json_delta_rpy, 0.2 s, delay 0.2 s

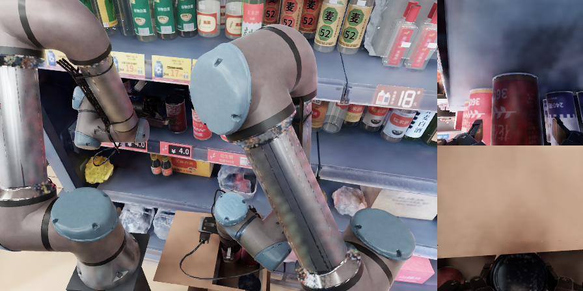R 141 -10 -475, 24 -3 -97, 97 -8 25, 66. L 489 216 -234, 28 -90 -34, 96 29 0, 88. Camera -328 -6 373, 74 6 -67, 8 -100 0

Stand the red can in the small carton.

{"right": {"position": {"x": 0.1, "y": -0.2, "z": -0.5}, "grip": 0.36}, "left": {"position": {"x": 0.8, "y": -4.2, "z": -1.4}}}
